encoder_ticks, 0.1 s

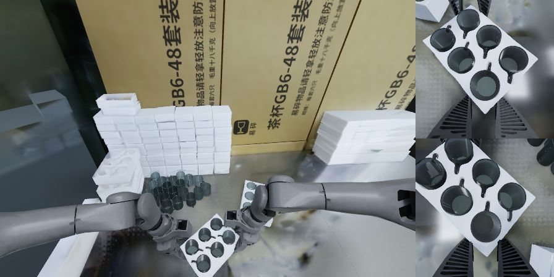R joints 6 -49 -94 -116 30 -61 19, 403 -89 36, 12 19 -98, 99 -9 10, 53. L joints 12 63 79 -121 -9 43 -36, 372 123 33, 8 -31 -95, -100 2 -10, 54. Base. Camera 51 24 778, 84 1 -55, 1 -100 0
2117,1496,976,724,2388,1359,2267,53,2180,2767,2949,672,1948,2534,1633,54,0,0,2048

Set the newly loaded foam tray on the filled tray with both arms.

2119,1495,978,719,2390,1354,2268,51,2179,2769,2947,666,1947,2539,1631,51,0,0,2048
